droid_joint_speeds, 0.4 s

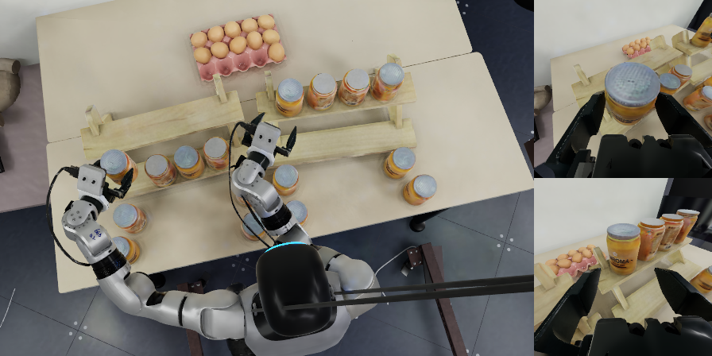R joints -71 26 -3 13 7 44 -78, 395 -45 196, 79 -55 -27, -57 -82 0, 74. L joints -45 72 9 27 -30 40 -61, 353 323 205, 79 -43 -43, -48 -88 0, 64. Camera 12 48 1270, 24 -4 -97, -17 -99 0

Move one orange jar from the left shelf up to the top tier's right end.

[0.00, 0.00, 0.00, 0.00, 0.00, 0.00, 0.00, 0.09, -0.55, -0.13, -0.28, -0.27, -0.01, 0.52, 0.26, 0.73]
